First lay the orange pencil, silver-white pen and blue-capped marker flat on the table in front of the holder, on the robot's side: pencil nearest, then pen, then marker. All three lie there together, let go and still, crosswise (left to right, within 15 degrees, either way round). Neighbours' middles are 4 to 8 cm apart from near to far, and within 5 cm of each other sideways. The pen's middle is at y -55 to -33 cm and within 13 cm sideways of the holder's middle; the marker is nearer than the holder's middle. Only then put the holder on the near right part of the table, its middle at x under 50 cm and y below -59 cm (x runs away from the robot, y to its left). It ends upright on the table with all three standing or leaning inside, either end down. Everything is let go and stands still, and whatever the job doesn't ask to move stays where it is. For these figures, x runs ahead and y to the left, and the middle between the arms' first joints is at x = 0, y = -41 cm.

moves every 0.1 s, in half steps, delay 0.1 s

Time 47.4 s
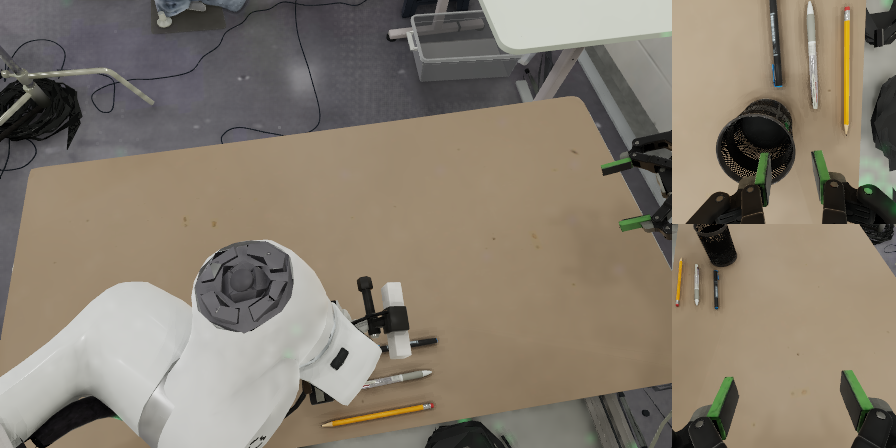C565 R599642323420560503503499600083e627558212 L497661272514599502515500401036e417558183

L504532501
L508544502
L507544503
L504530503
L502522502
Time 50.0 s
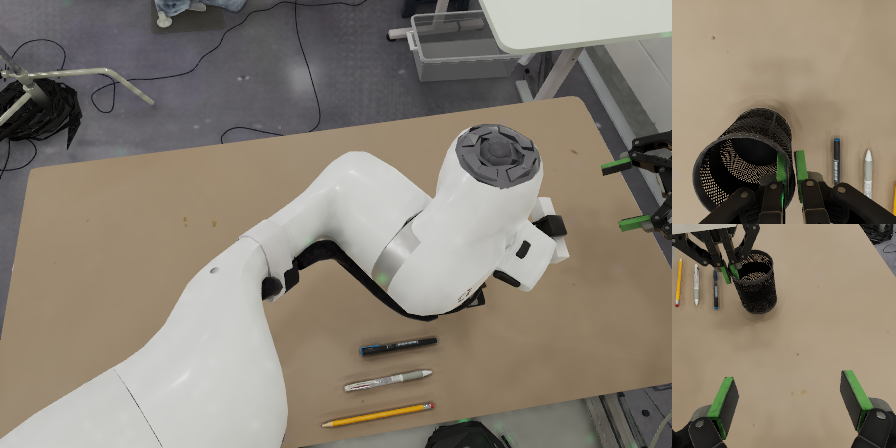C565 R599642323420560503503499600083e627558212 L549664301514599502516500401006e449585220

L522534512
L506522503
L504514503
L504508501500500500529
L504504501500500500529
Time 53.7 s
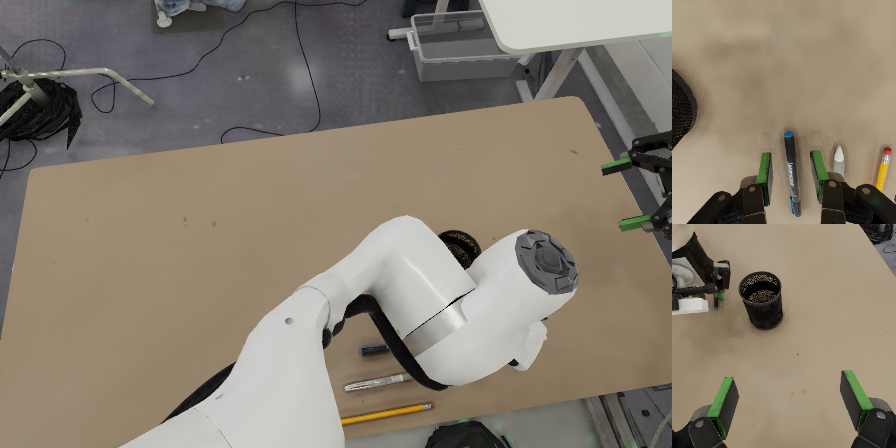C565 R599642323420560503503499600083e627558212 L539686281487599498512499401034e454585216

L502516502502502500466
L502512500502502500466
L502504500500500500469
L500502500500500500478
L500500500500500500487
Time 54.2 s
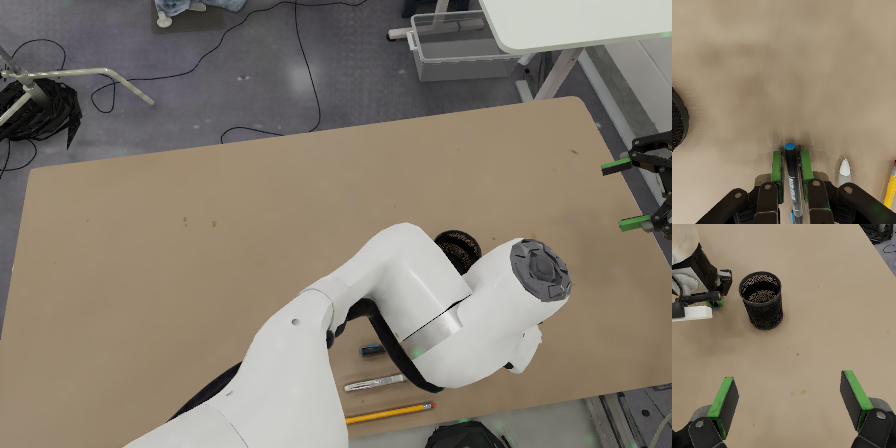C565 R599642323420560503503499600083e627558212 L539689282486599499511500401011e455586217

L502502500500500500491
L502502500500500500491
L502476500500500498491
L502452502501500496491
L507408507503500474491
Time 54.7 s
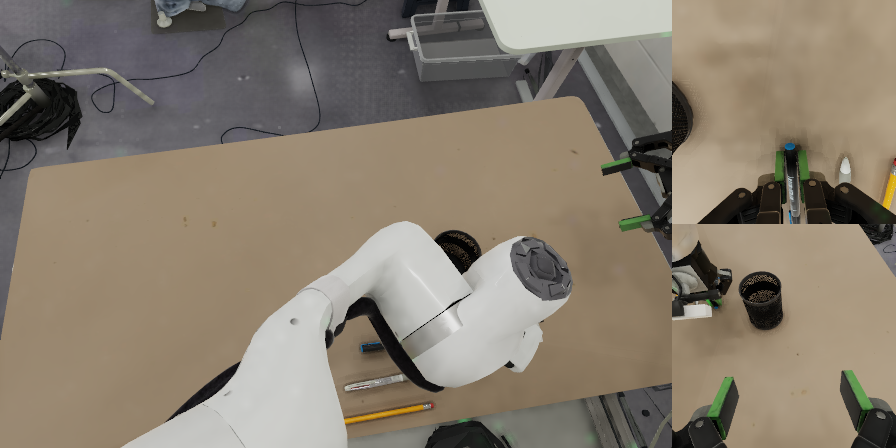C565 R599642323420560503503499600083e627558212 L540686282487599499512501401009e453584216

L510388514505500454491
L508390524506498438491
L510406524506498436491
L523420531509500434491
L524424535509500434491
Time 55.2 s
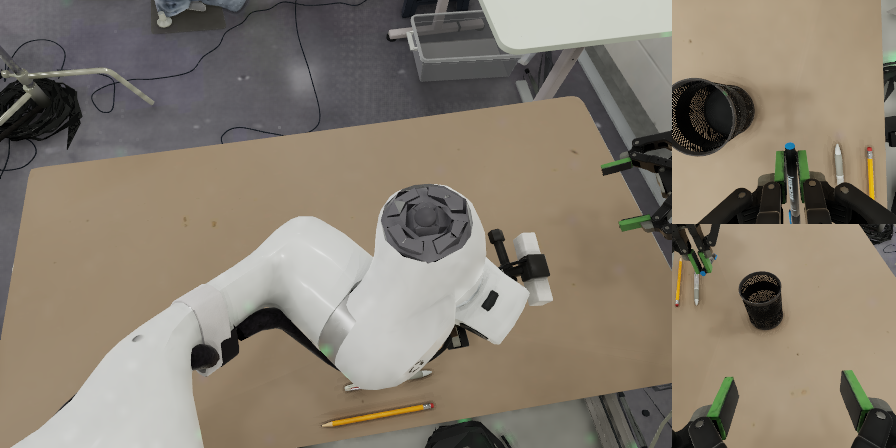C565 R599642323420560503503499600083e627558212 L543658289533594505514501401009e436570208

L526422544507500434491
L529422548509500434491
L535424560508500436491
L542426567508500438491
L541446573506500450491
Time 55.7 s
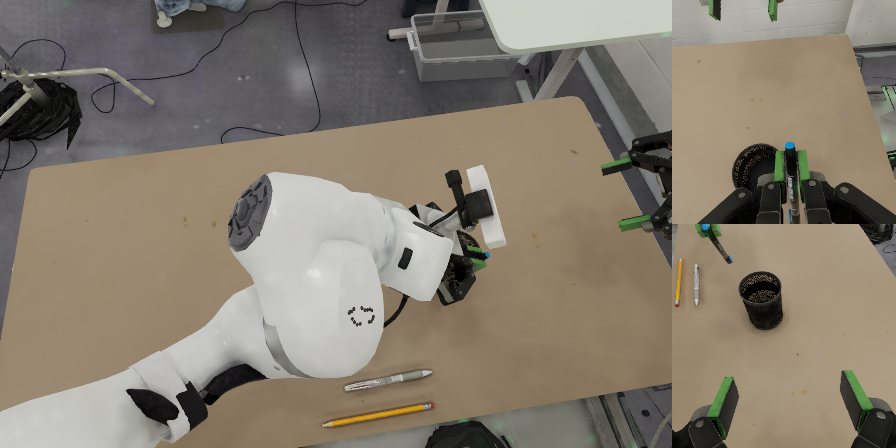C565 R599642323420560503503499600083e627558212 L550638302579560512515500401009e429567208

L537464570505500464491
L528494544503500482491
L519512526501500494491
L506514509
L505500505
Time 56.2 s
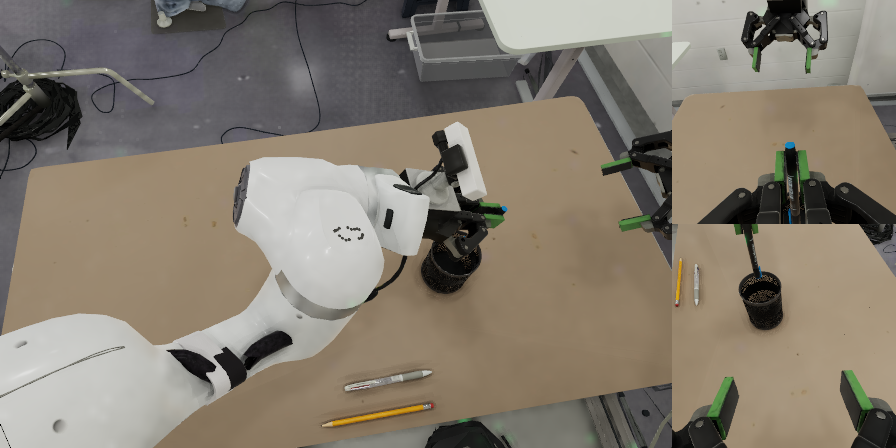C565 R599642323420560503503499600083e627558212 L557634314590542514515499401009e429574220

L502496502
hold
hold
L498526498
L497554495
L496584497
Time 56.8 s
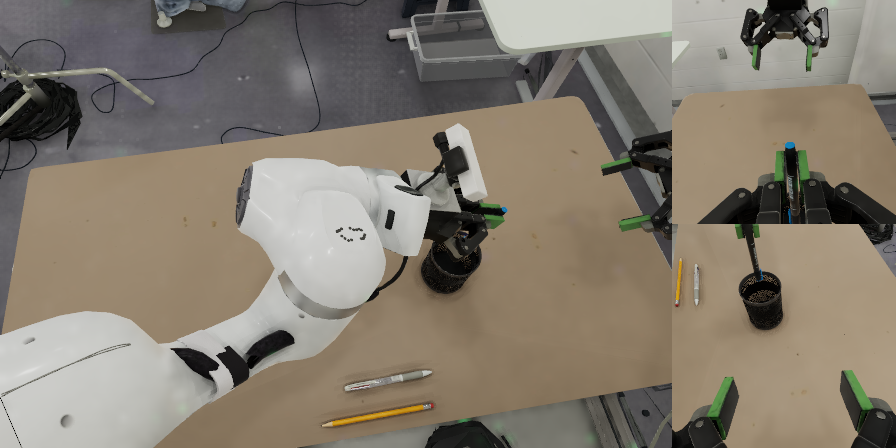C565 R599642323420560503503499600083e627558212 L557637314590542514515499401009e430575221

L496592499
L494580499
L494566499
L498540500
L500532500
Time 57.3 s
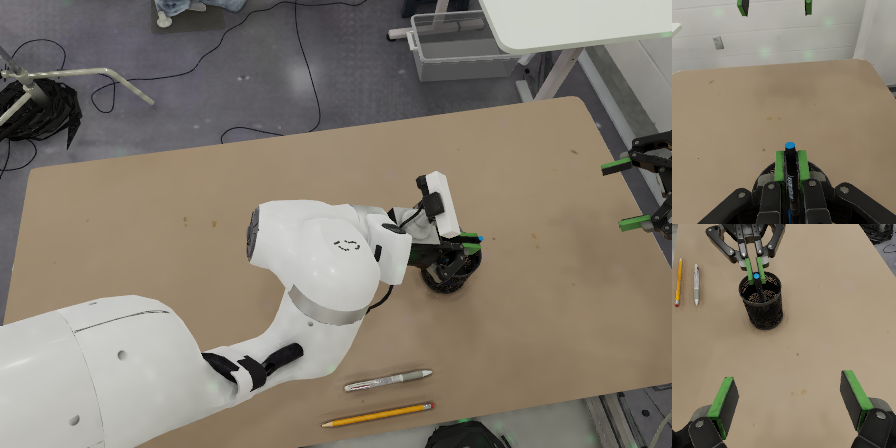C565 R599642323420560503503499600083e627558212 L555658313590542514515499401009e430581228

L500512502500500498521
L500500502500500498521
L502494502500500498521
L502496500500500498513
L500498500500500500505
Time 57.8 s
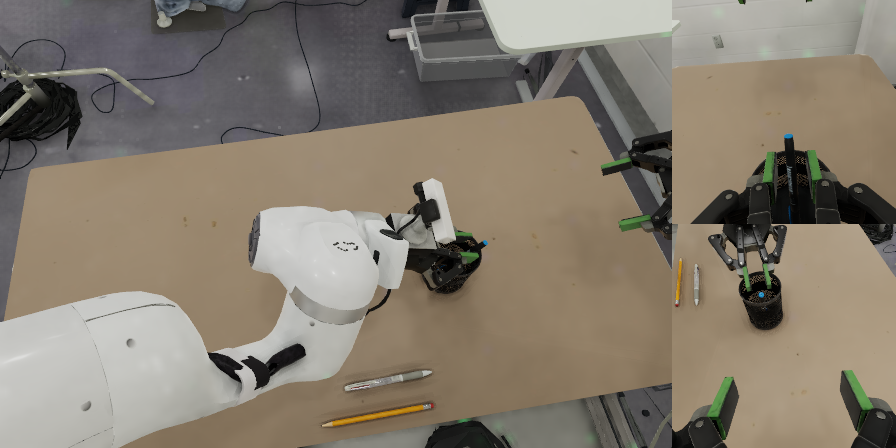C565 R599642323420560503503499600083e627558212 L555661313590542514515499401028e430582229

hold
hold
L485482493
L470466484
L451460450496500522500
L445470426492500543500
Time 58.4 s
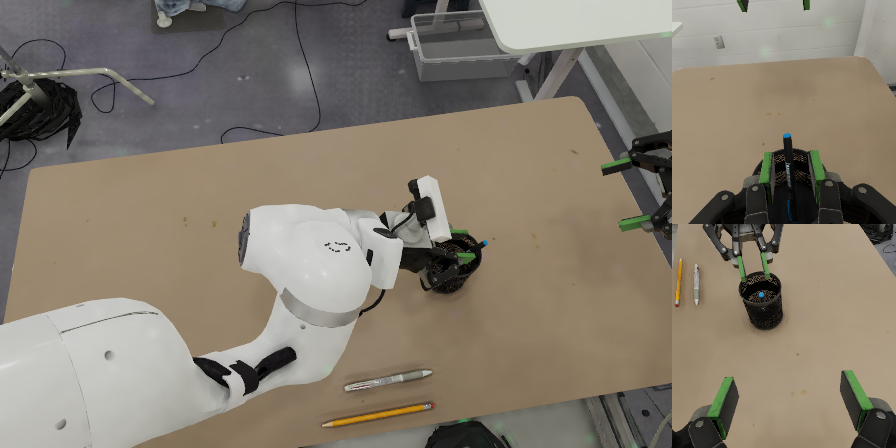C565 R599642323420560503503499600083e627558212 L551657311589544514516499401030e429578225

L466484443495500536500
L480498457494500533505
L482520478495500527505
L480508457492500541500
L485496462495498527500
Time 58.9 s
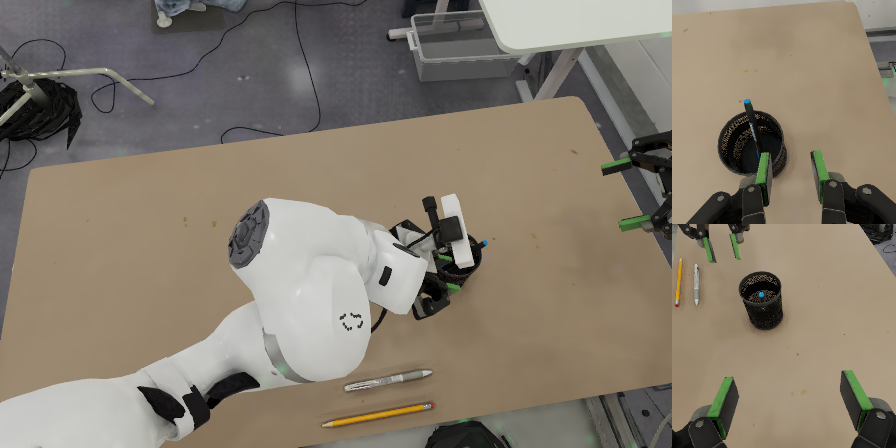C565 R599642323420560503503499600083e627558212 L544655298570570511515499401035e429568210

L477512453494498544500
L474522444491498555500
L473526428488498571500
L476520432491498568500
L478538443490498561500
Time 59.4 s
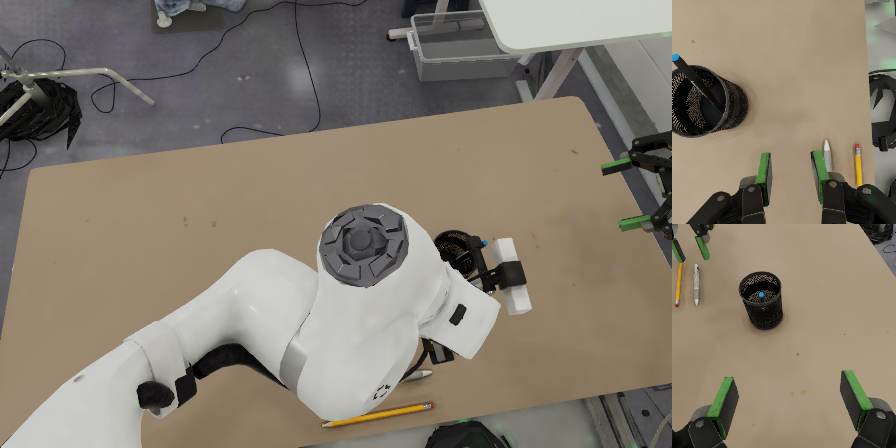C565 R599642323420560503503499600083e627558212 L538658282531595505516499401035e432566203

L486548446491498557500
L492552456493500548500
L493550464494500540500
L495546483496498520500
L499536494498500508500
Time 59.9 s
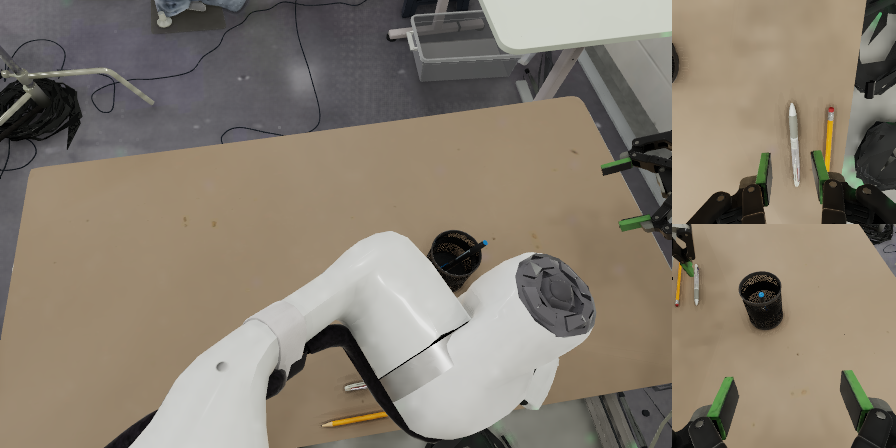C565 R599642323420560503503499600083e627558212 L534671269488599498517500402035e444573208

L500514502
L498504500
hold
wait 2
L500524498
L500546498500502500500
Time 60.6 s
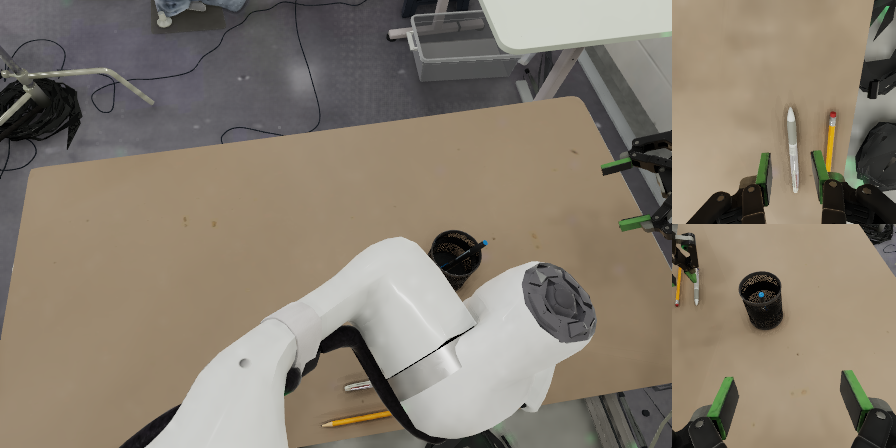C565 R599642323420560503503499600083e627558212 L534675269486599498517500401035e446575209

L500560500
L502556500
L500538500
L502530500
L500516502500502498465
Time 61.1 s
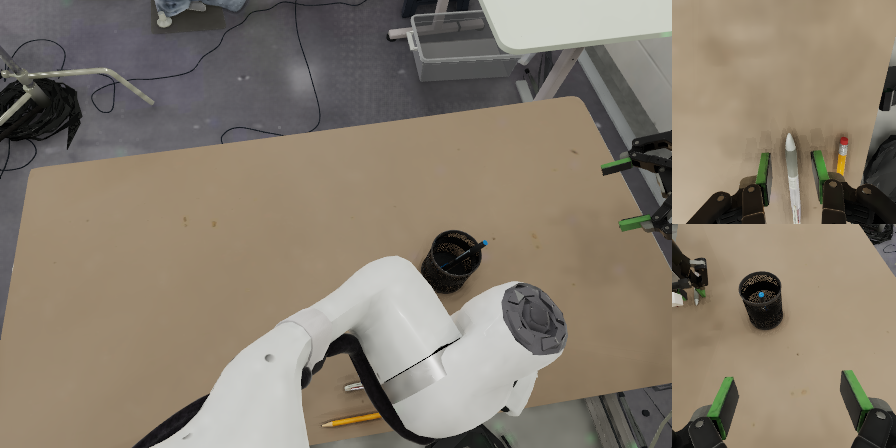C565 R599642323420560503503499600083e627558212 L534687268486599498516500401035e448578212

L500510502500502498465
L500504500500500500468
L498500500500500500477
L500500500500500500486
L500500500500500500490
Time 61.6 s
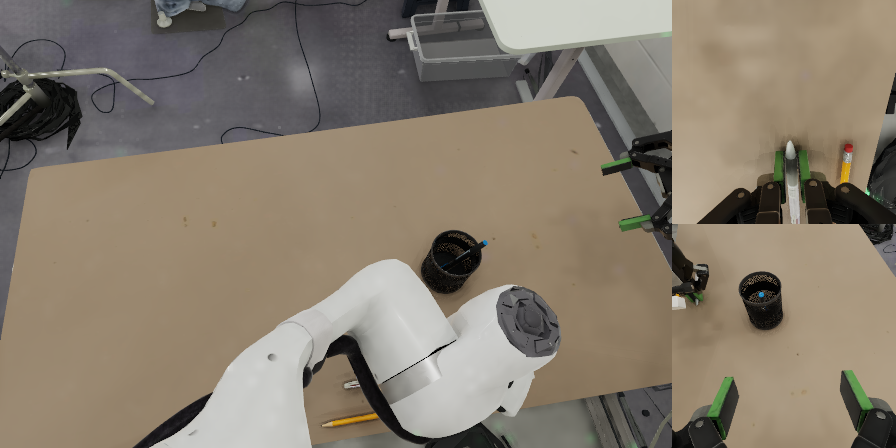C565 R599642323420560503503499600083e627558212 L534689269487599498515500401010e448578212

L500500500500500500490
L500478502500500500490
L502456502
L507416516501500482490
L514398525503500464490
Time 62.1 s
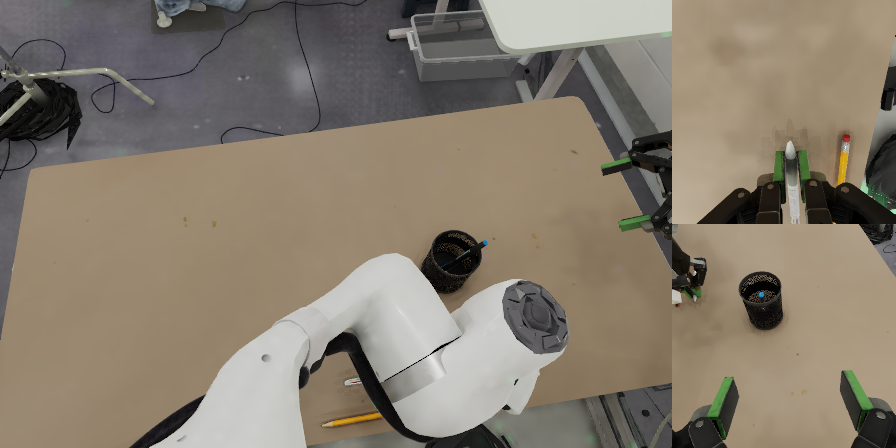C565 R599642323420560503503499600083e627558212 L535683270489599499515501401010e446576210

L512396541506500448490
L518406544507500442490
L529418548508500438490
L525424550508500438490
L528428554510502439490
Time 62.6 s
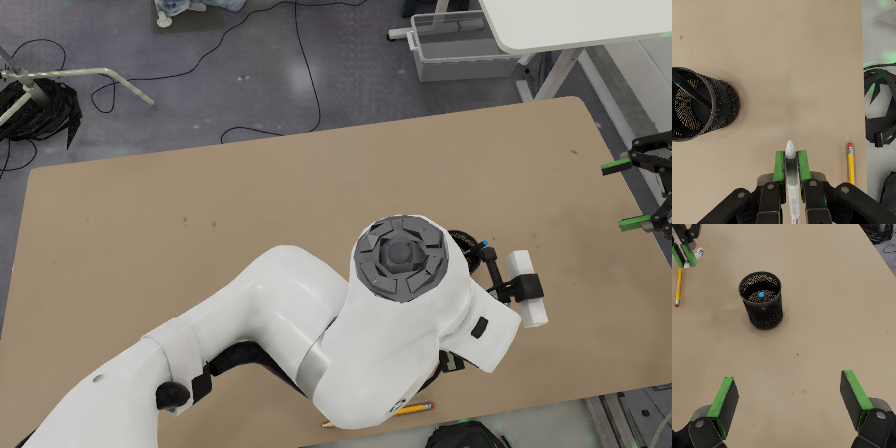C565 R599642323420560503503499600083e627558212 L541656282537593506516500401010e432566203

L530432557510502439490
L535432564508502438490
L537430570508502436490
L540432579507502440490
L541436581508500447490
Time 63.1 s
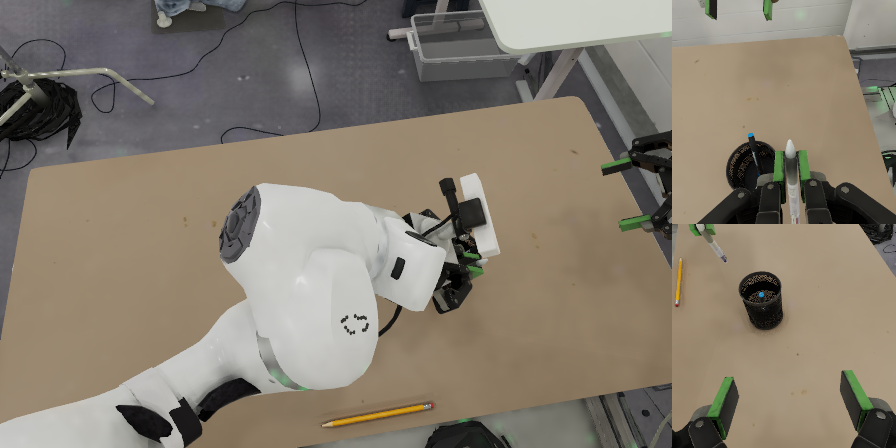C565 R599642323420560503503499600083e627558212 L549638299580559512516500401010e428566206

L537454574505500462490
L533468563505500474490
L523492541502500488490
L515506527
L506508509
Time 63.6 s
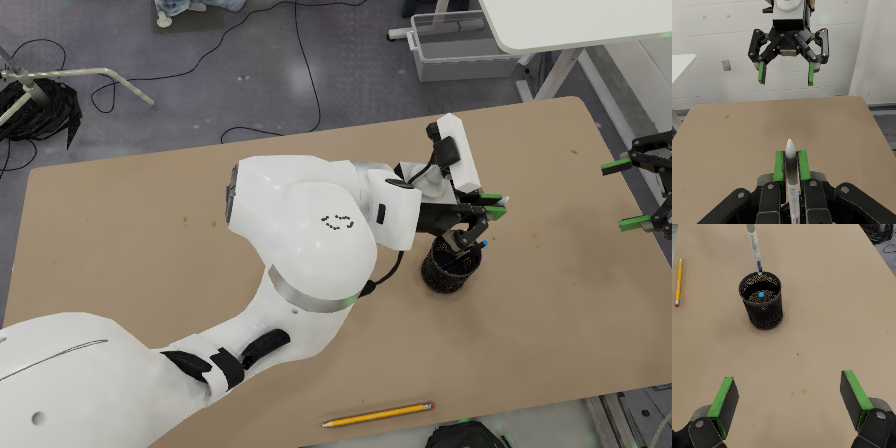C565 R599642323420560503503499600083e627558212 L556631315592537514516499401010e429573219

L504500503
hold
hold
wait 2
L498526500
L498552502
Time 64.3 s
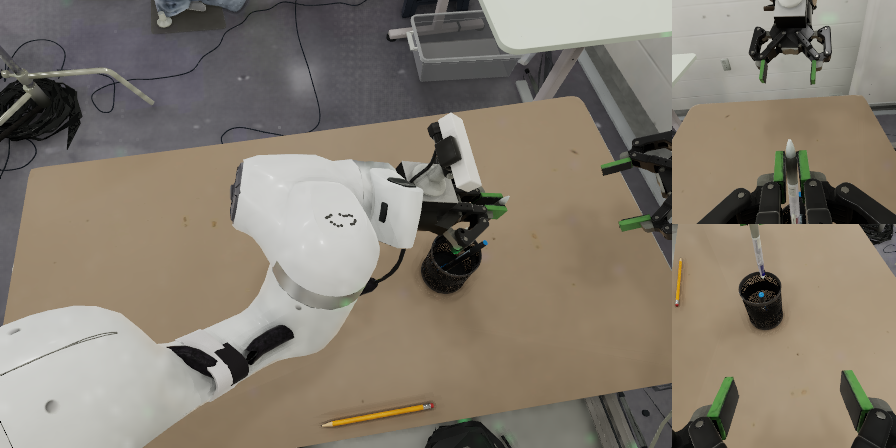C565 R599642323420560503503499600083e627558212 L557632316592537514516499401010e429575221

L495584505
L494592509
L495582507
L497566506
L499540506
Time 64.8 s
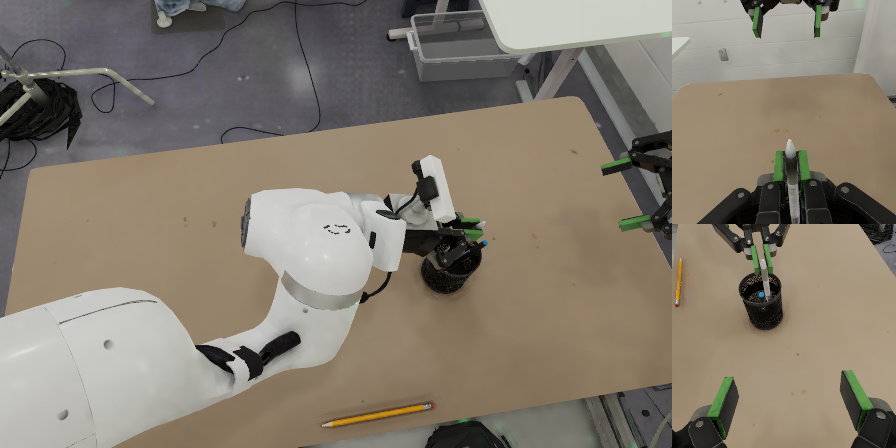C565 R599642323420560503503499600083e627558212 L555653317592537514516499401010e430581228

L499530506
L499512504500500498520
L500500502500500500520
L502494500500500500520
L502498500500500500512
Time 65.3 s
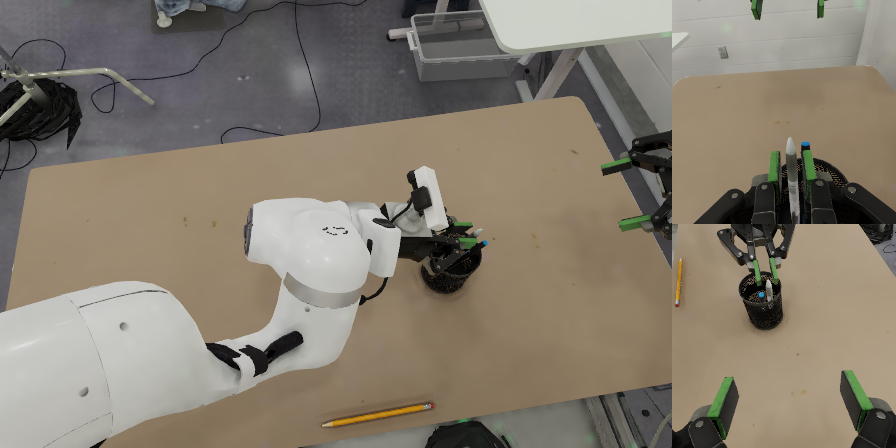C565 R599642323420560503503499600083e627558212 L555658317592537514516499401022e430583230

hold
hold
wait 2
L487486493
L472470485
L451464446497502516500
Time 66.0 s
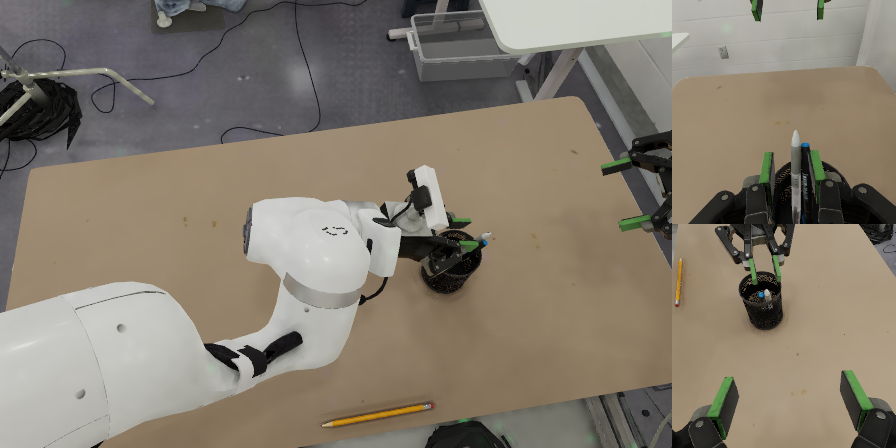C565 R599642323420560503503499600083e627558212 L554657317592537515516500401030e429581228

L444470412494502529500
L449488393493500549504
L461502405492500553500
L476512443492500539500
L476514455493500537500
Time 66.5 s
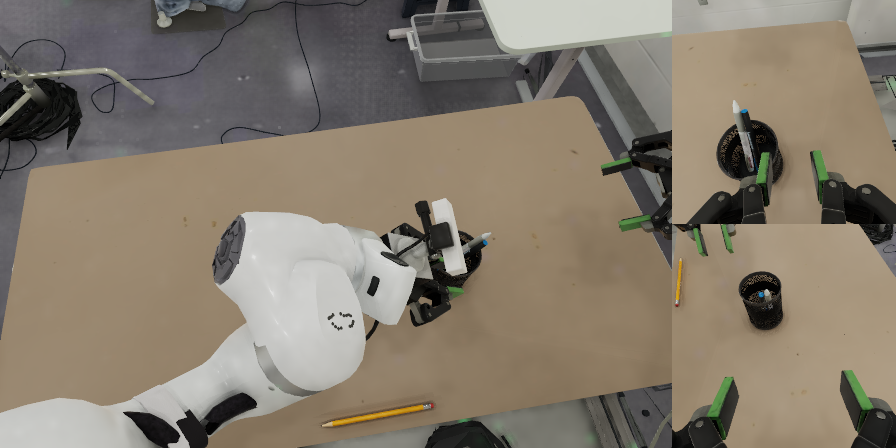C565 R599642323420560503503499600083e627558212 L543651296576564512515500401034e427566207

L480514468495500527500
L480510445494500540500
L485506462497500526500
L477516451494498542500
L476522436492498553500
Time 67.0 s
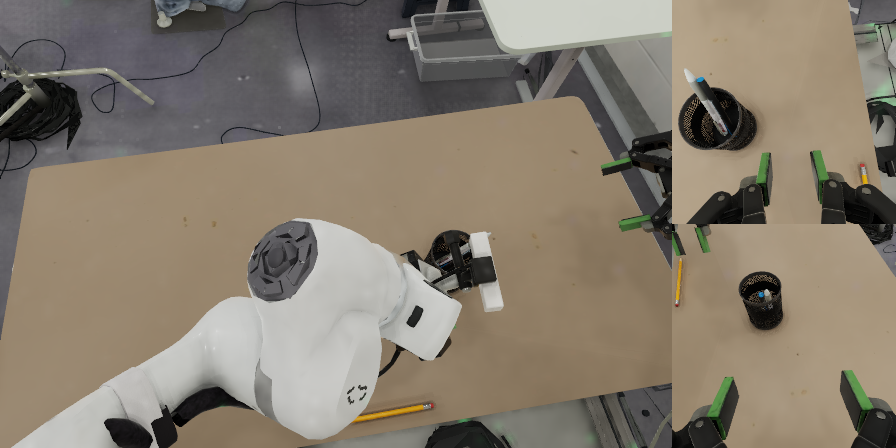C565 R599642323420560503503499600083e627558212 L539655285554584508514500401034e428564200

L473528417491498568500
L478524422492498562500
L475544428491498557500
L481552431494498554500
L486550444496500540500
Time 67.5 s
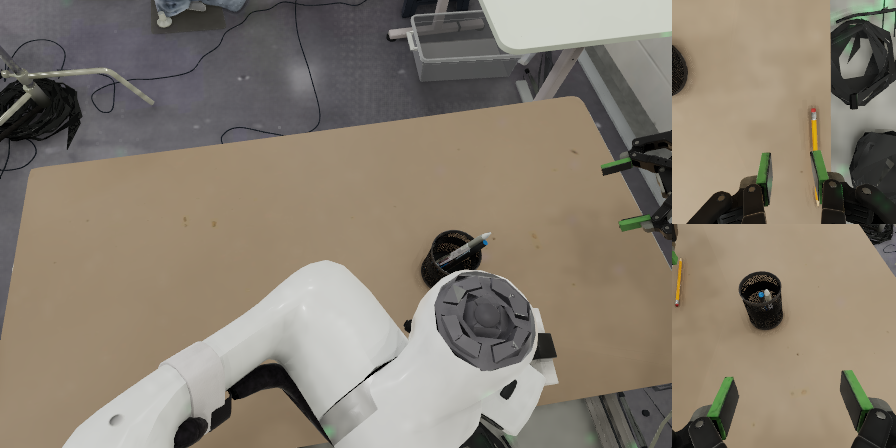C565 R599642323420560503503499600083e627558212 L534664263504600500514499401034e433565200

L490548457497500528500
L489540482497498514500
L493534495
L498514502
L494504501
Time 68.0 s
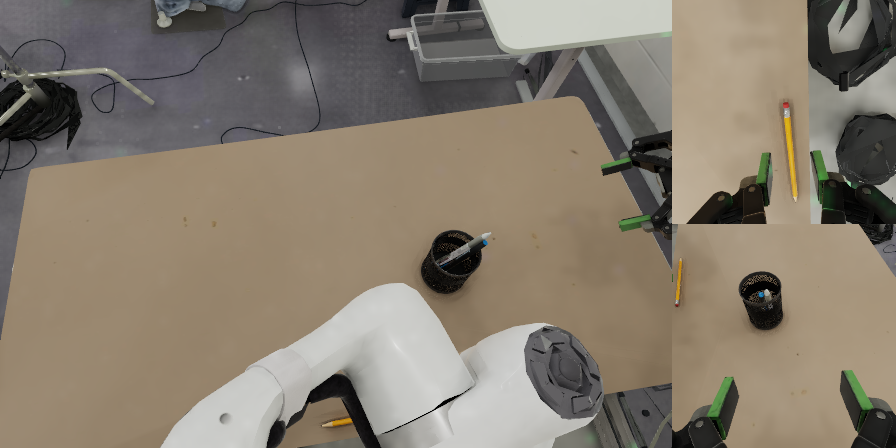C565 R599642323420560503503499600083e627558212 L532675255487599497514499401034e440570204

L496498501
L496498501
L496500501
L496500501
L496500501
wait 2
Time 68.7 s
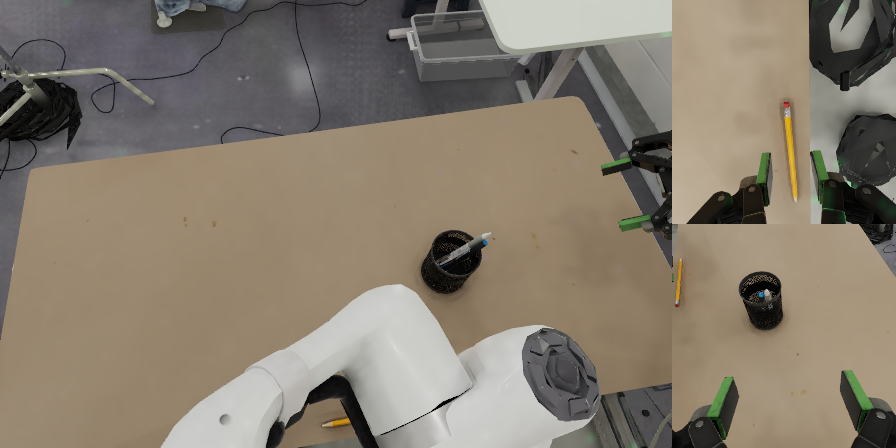C565 R599642323420560503503499600083e627558212 L532675255487599498514500401034e440570204

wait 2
L498522502
L497544504
L499560504500498498500
L501558504
L502540502
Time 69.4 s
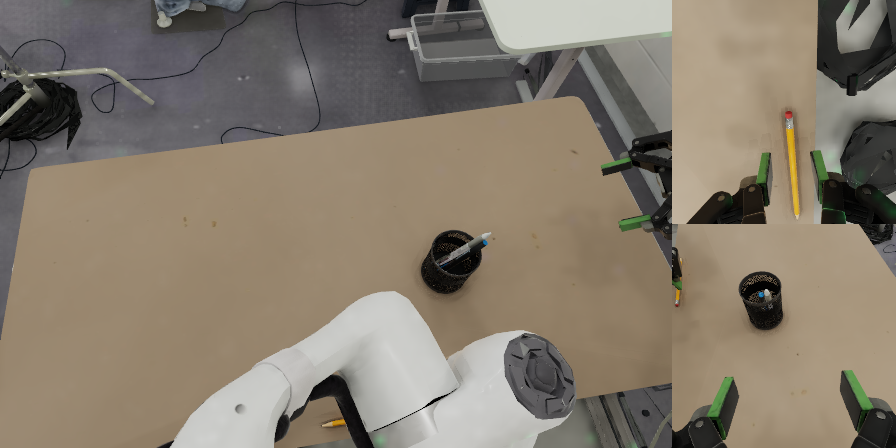C565 R599642323420560503503499600083e627558212 L531685256487599498515500401034e442571206

L504530501
L504518501500500500466
L502512500500500500466
L502504500500500500468
L502502500500500500477
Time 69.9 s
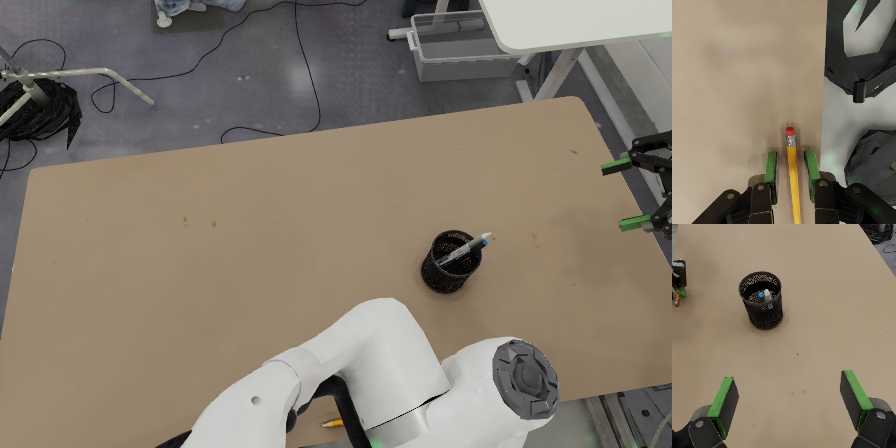C565 R599642323420560503503499600083e627558212 L531689256487599498515500401018e443573208

L502502500500500500486
L502502502500500500493
L502502502500500500494
L503478505500500498494
L506454509
L514416525501500484494
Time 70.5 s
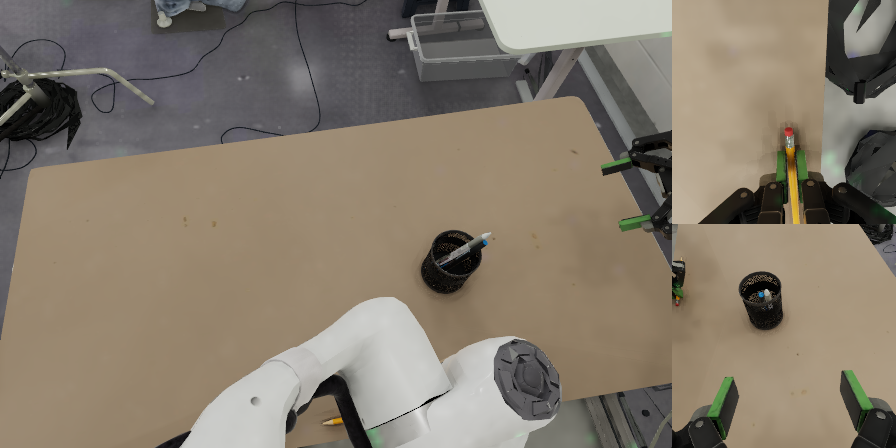C565 R599642323420560503503499600083e627558212 L531687256487599498515500401006e442572207

L523400541502500468494
L525396560506500450494
L529404563507500442494
L535414564508500436494
L535418564508502436494
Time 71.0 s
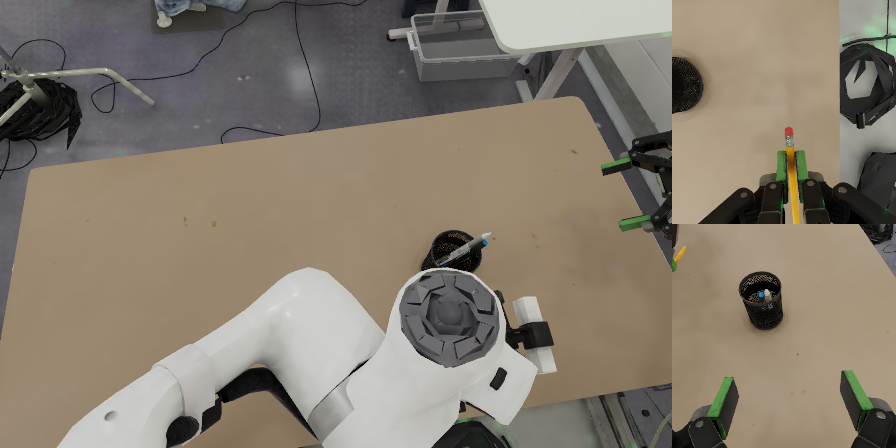C565 R599642323420560503503499600083e627558212 L539660270525597504516500401006e431564199

L536422566508502436494
L538422566508500436494
L542424569508500436494
L526454544506502460494
L531448553506502458494
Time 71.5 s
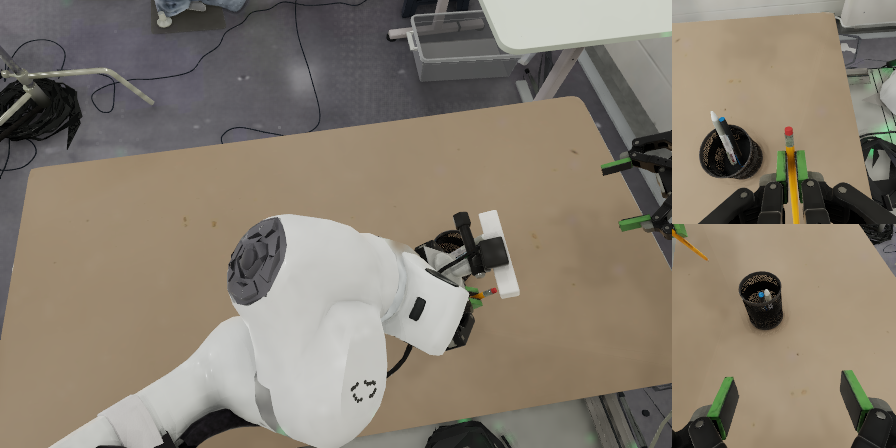C565 R599642323420560503503499600083e627558212 L547640288571570511516500401006e427563199

L537434570507500454494
L546420590509500445494
L540446579505502462494
L534456566505500476494
L524482543502500490494
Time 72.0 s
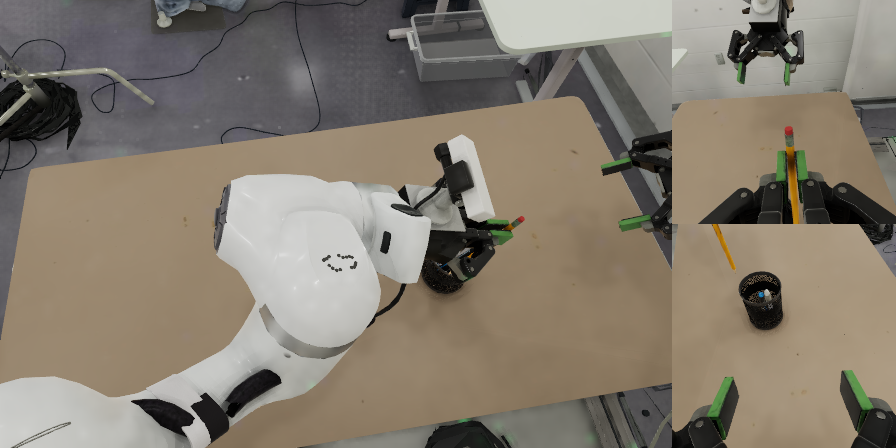C565 R599642323420560503503499600083e627558212 L556626306591540514515499401006e428568210

L517500530
L507510516
L502500509
hold
hold
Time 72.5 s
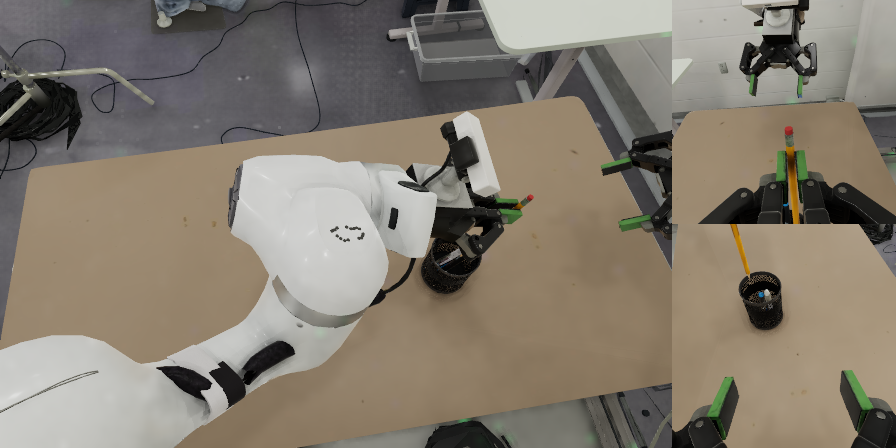C565 R599642323420560503503499600083e627558212 L558625311592537514515499401006e429571216

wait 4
L500526500
L498552500
L499584496
L497592493
L497582493
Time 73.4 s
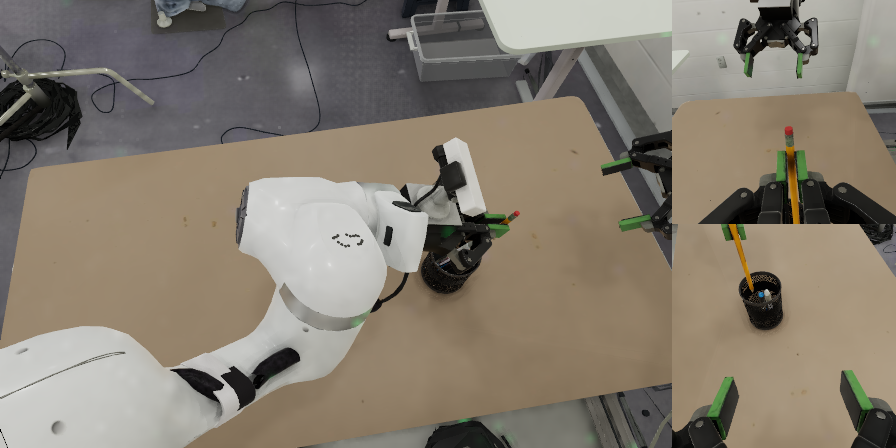C565 R599642323420560503503499600083e627558212 L558638310592537514515499401006e430573219

L497566495
L498542498
L499532496
L500512498500500500524
L502500500500500500524
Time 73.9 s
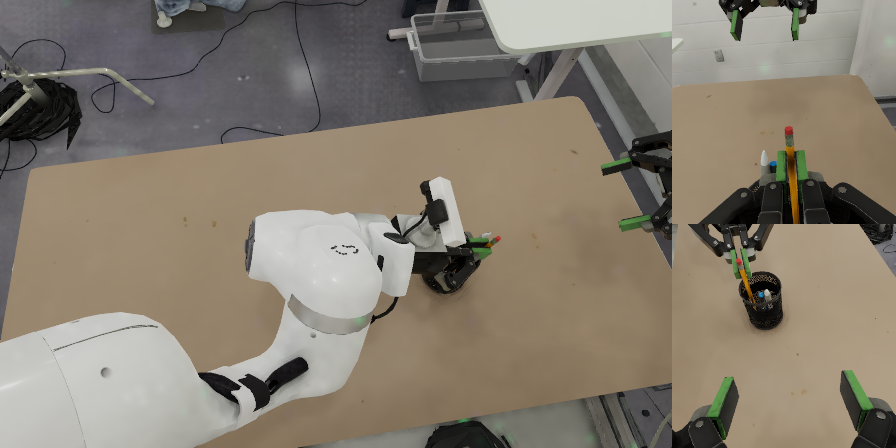C565 R599642323420560503503499600083e627558212 L557652309592537514515499401006e430577223

L502496500500500500523
L500498500500500500515
L500500498500500500506
hold
hold
